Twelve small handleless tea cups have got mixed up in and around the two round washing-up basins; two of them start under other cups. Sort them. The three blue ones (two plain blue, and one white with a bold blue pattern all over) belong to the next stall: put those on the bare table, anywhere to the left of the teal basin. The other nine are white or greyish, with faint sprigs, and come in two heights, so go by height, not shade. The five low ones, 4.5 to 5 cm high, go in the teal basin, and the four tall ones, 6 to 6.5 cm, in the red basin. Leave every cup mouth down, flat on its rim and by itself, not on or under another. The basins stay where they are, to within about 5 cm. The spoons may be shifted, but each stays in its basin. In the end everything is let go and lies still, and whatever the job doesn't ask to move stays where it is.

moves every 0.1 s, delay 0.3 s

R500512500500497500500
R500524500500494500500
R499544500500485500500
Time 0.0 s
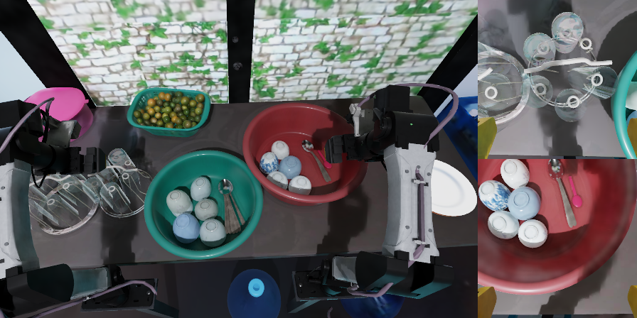C555 R569644355497588547600499508094 L393646343496589544600501508094

R497555498501477500500
R489556504501466501500
R482550513501459501500
R467528535502453501500
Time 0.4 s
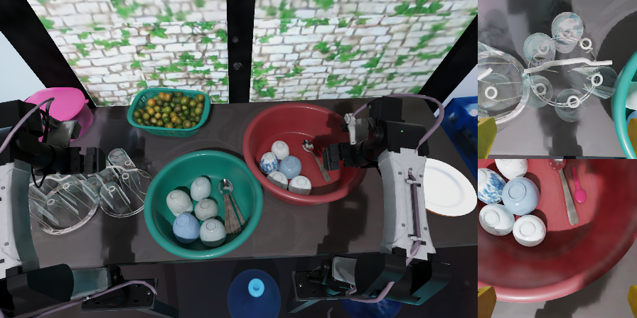C555 R570656355495590544599499514094 L393646343496589544600501508094

R456513552501451501500
R448500565503450502500
R446491570506452502500
R449501564507456502500
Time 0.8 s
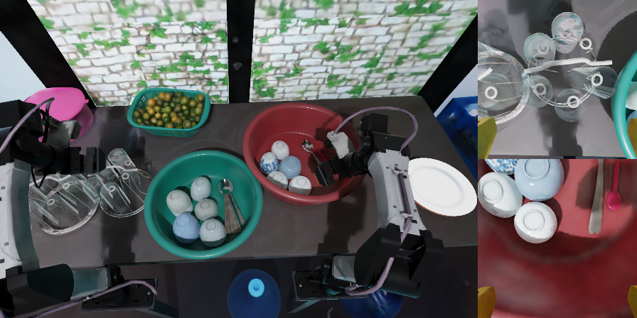C555 R565674360479592534588502548094 L393646343496589544600501508094

R453514560507460503500
R466525539505469503500
R477529524504477503500
R487514513505485503500
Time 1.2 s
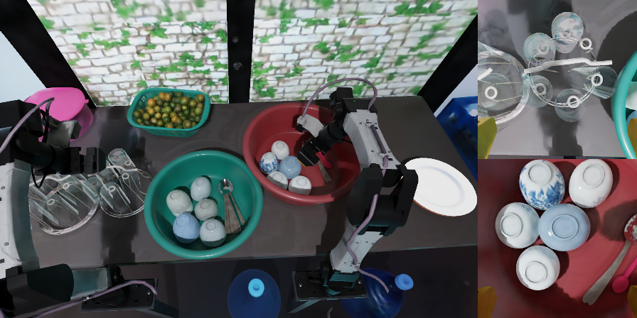C555 R552676379466592521560504580094 L393646343496589544600501508094

R490502508505491503500
R491497506504494503500
R492496505504496503500
R492496505503496503500
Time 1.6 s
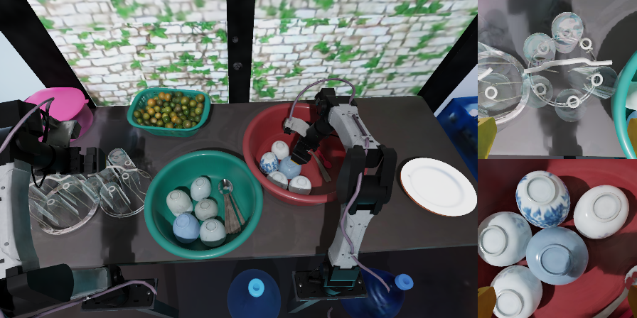C555 R545687388462592512538504592094 L393646343496589544600501508094

R492496504502497503500
R493497503502497502500
R495497503
R497498503
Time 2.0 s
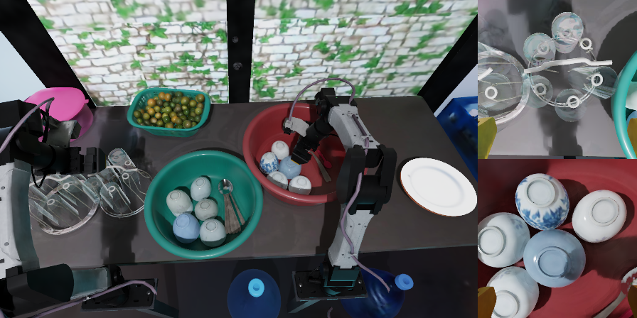C555 R545687388461591513536502593094 L393646343496589544600501508094

R499498504
R500498503
R500499502
hold
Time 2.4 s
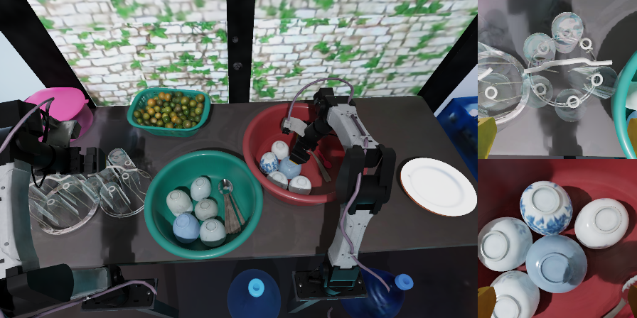C555 R543686388459590513534502594094 L393646343496589544600501508094

hold
R501525498500502500500
R501549495
R501565484495504500500
R501562480493504500500
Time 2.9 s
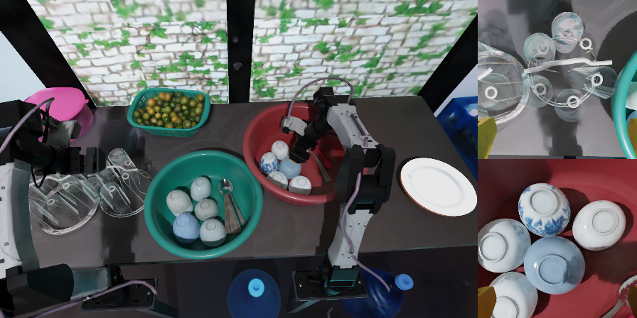C555 R543686390459590515534499594094 L393646343496589544600501508094

R501548485494504500500
R501542487493504499500
R501528488493503499500
R503521489494503499500
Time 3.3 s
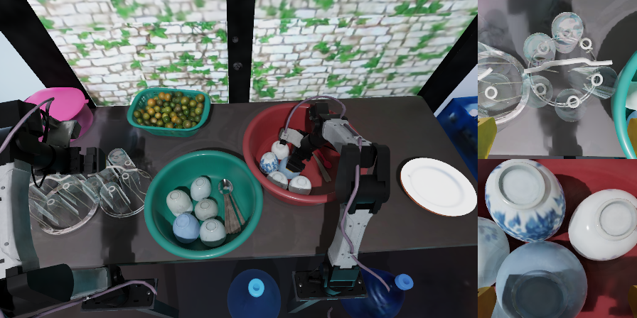C555 R543703391458589519534496594094 L393646343496589544600501508094

R504520488494502498500
R505519488494502497500
R505519488494503497500
R505519488494503497500
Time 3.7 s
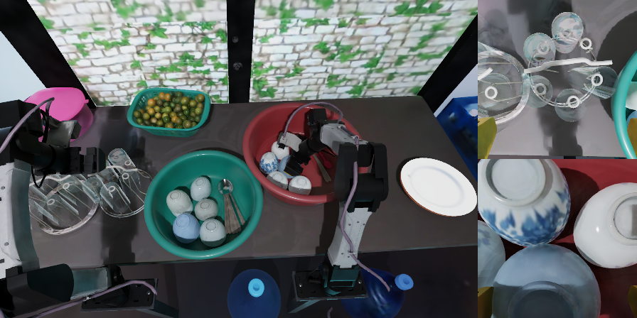C555 R542707391457588519535497594095 L393646343496589544600501508094

R506517490494502497500
R506512494496502496500
R503500498
R500493500
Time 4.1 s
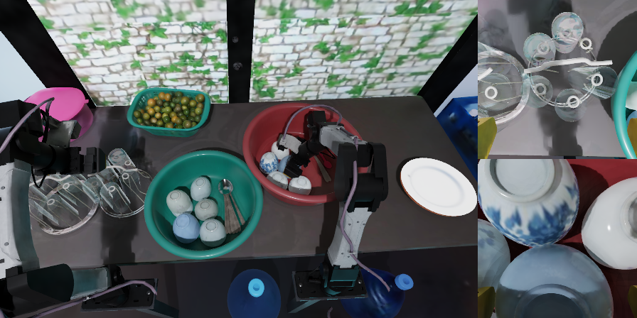C555 R542710389457589516536500593095 L393646343496589544600501508094

R499492500
R499492501
R499492501
R499492501
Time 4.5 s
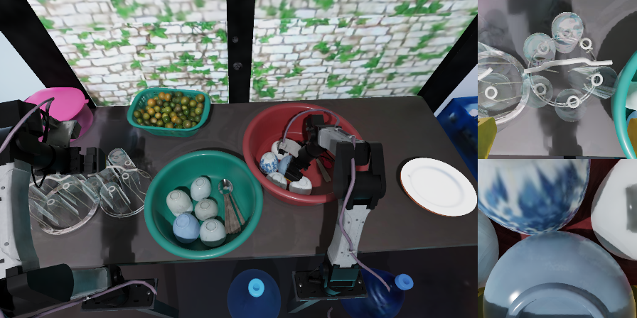C555 R543714388460591514538503593095 L393646343496589544600501508094

R499492501
R499493501
R499494501
R499497500
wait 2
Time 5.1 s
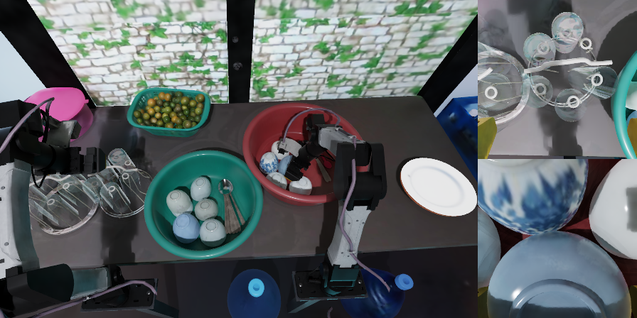C555 R543712388460591515538502593095 L393646343496589544600501508094

hold
R499500500500499501460
R499500500500499501460
R499500501500499501460
R499500501500500501460
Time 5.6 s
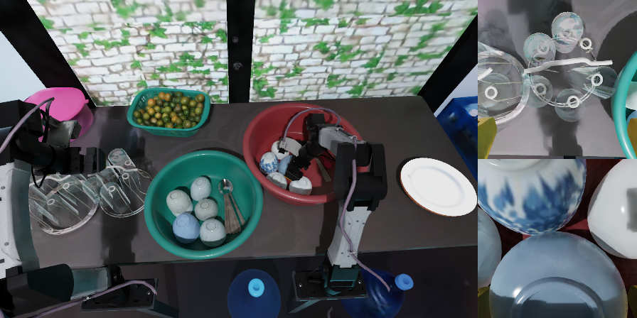C555 R543712388460591515538501593091 L393646343496589544600501508094

R499500501500500501460
hold
hold
R499479507504500501490
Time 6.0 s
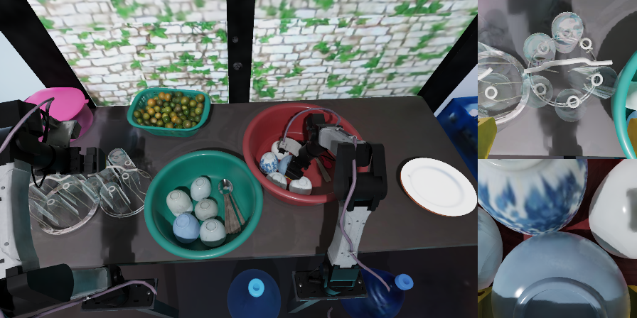C555 R543712388460590515538502593087 L393646343496589544600501508094

R499458513508500501490
R499439514509500501490
R500426517511500500490
R499416511510502500490
R499412505508504500490
R498408497507508500490
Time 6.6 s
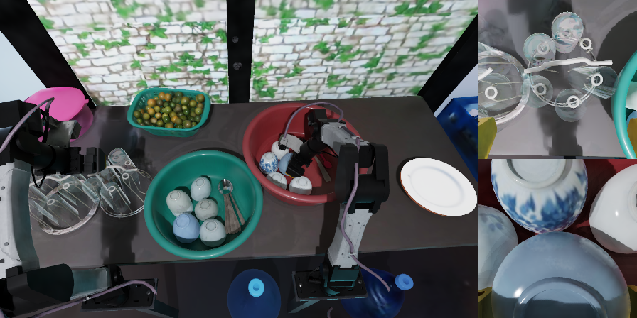C555 R543703387459590514538503593087 L393646343496589544600501508094

R497405492508511500490
R495408478507515500490
R494413468507517500490
R493434450503520499490
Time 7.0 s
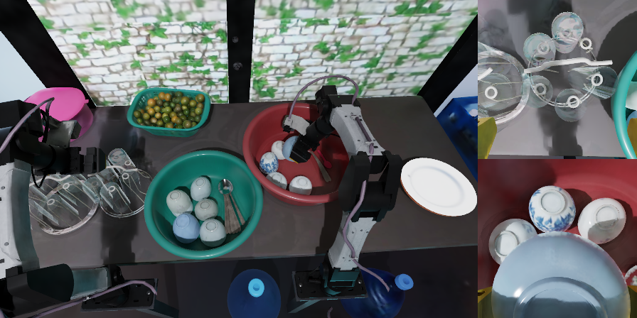C555 R542677385459590517540501591087 L393646343496589544600501508094

R493453438500522499490
R492475427499523499490
R493492422498525499490
R494508423498526499490
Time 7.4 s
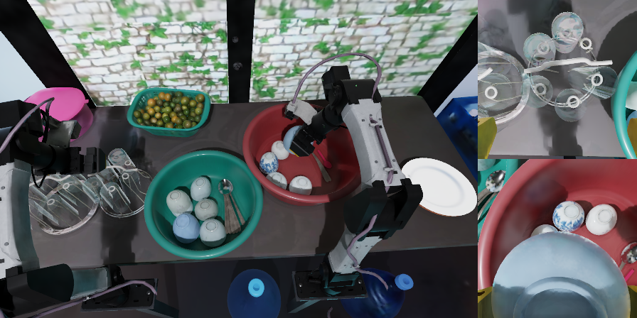C555 R539651370461589525552499585087 L393646343496589544600501508094

R495516428498527499490
R498538442498528499490
R500557456498529499490
R503575476497529497490
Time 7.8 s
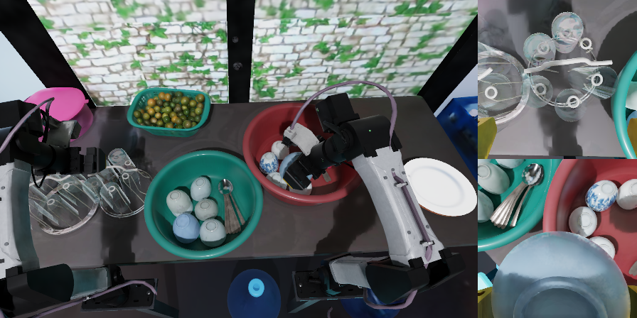C555 R533647341465589530564500576087 L393646343496589544600501508094

R505583489497528496490
R507573501499525495490
R509562505499520494490
R508533509502515496490
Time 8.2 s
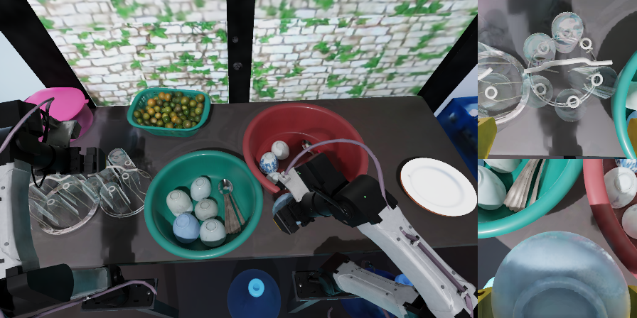C555 R529667322468589533576503565087 L393646343496589544600501508094

R507514508503510497490
R504502509504507498490
R503500509504505498490
R503500508504504497490
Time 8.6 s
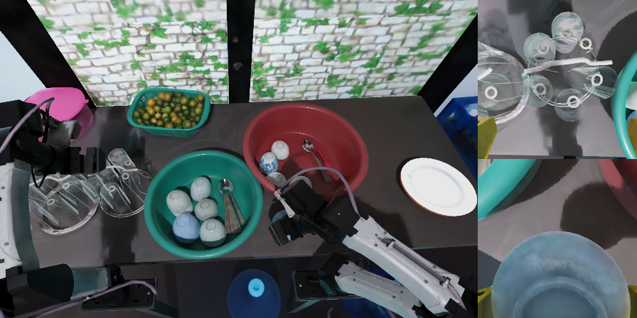C555 R530686321477592532584503554087 L393646343496589544600501508094

R503500508504503497490
R503501507503503497490
R502501505502502498490
R502501503
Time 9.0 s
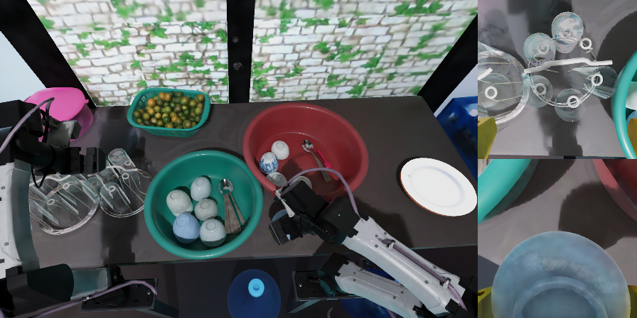C555 R531686322478591534586502551087 L393646343496589544600501508094

hold
hold
hold
hold
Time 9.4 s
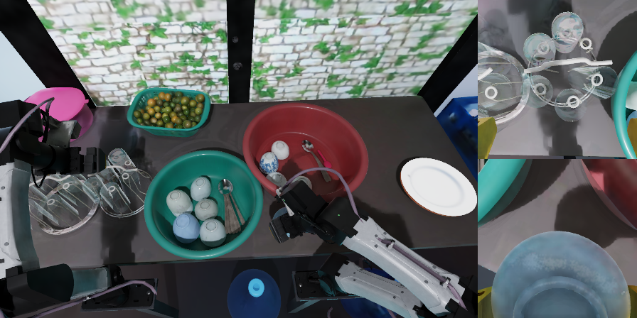C555 R532686323480590537587499549087 L393646343496589544600501508094

R500520498
R502541497
R504553495
R504549495
R502540497
R502536497
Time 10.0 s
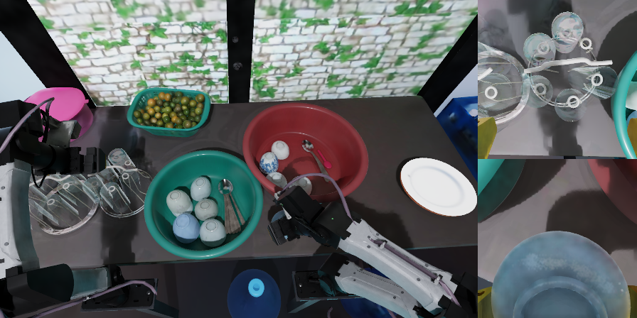C555 R531692324480590538587499548087 L393646343496589544600501508094

R501528498
R501522499
R500512499
R501506499
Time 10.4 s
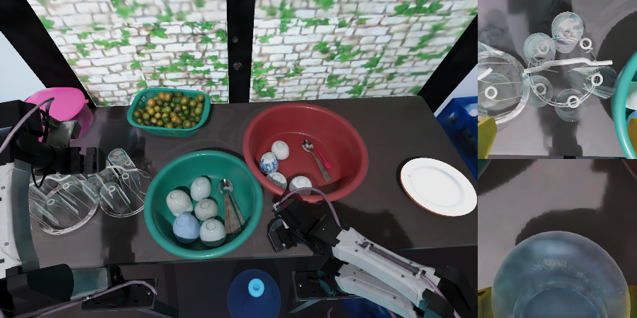C555 R532708323479590538588500548087 L393646343496589544600501508094

R502504498
R502503498
R502503498
R502503498
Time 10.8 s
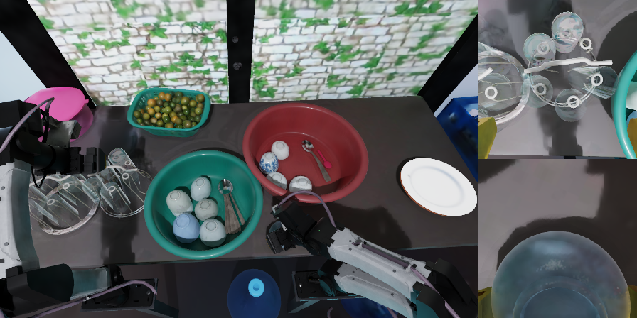C555 R531713324479590538588500548087 L393646343496589544600501508094

R502503498
R502502498
R502503498
R502503498
R502503498
R501502498
R501502498
R501502498
R501502498
R501502498
R501502498
R501502498499500499514
R501502498499500499509
R501502499499500499508
R496494504
R494491506503500503500
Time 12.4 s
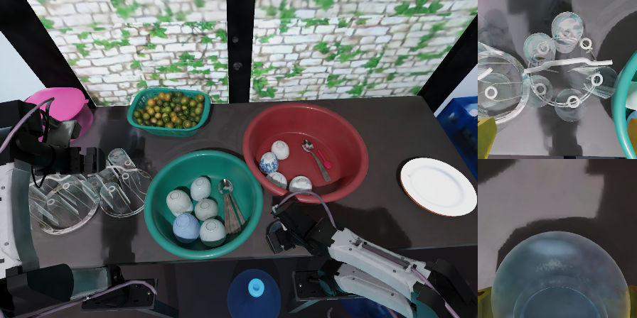C555 R532714323480591537588499548090 L393646343496589544600501508094

R494491506503500503500
R490473510505500506500
R486456513507500508500
R487442512507500508500
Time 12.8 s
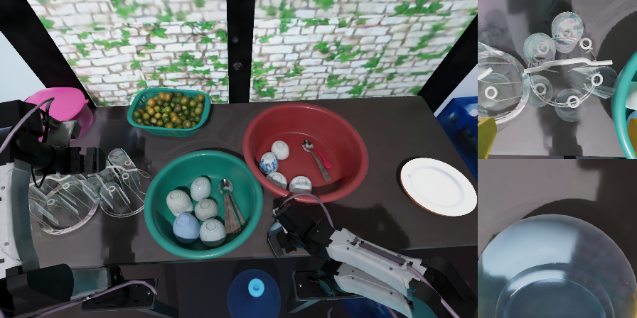C555 R533716322482592535587498548094 L393646343496589544600501508094

R492439507505500505500
R496435503501500501500
R496428502498500500500
R472432495496499500500
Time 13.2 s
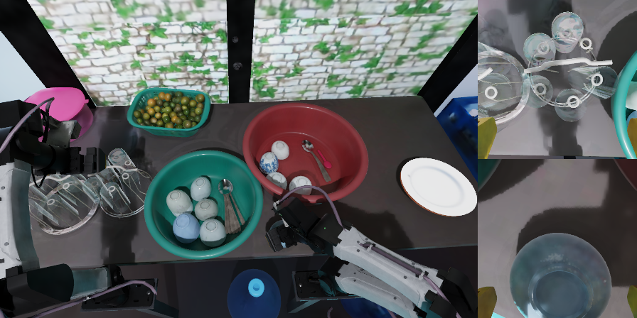C555 R531706324479590539587500549094 L393646343496589544600501508094

R449442487493498499500
R428464482490501497494
R420478484490506497494
R417490493489508496500
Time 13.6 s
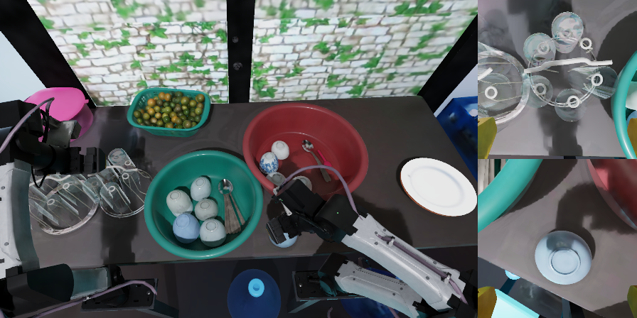C555 R527681321479592534585499553094 L393646343496589544600501508094

R417495501489507496500
R418504511489506496500
R422513515489503495500
R442525513490502495500
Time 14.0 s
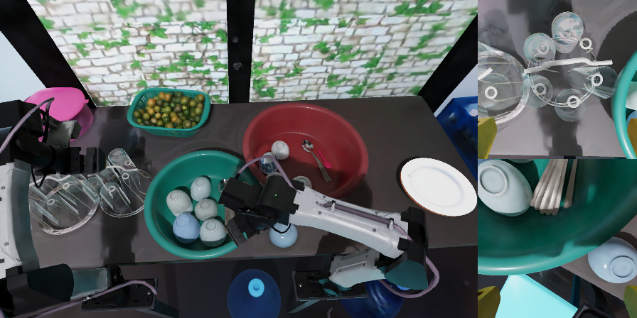C555 R500675317487597521583499556089 L393646343496589544600501508094

R459532510492502496500
R480522505495502498500
R488509503497502501500
R493499502499502502500
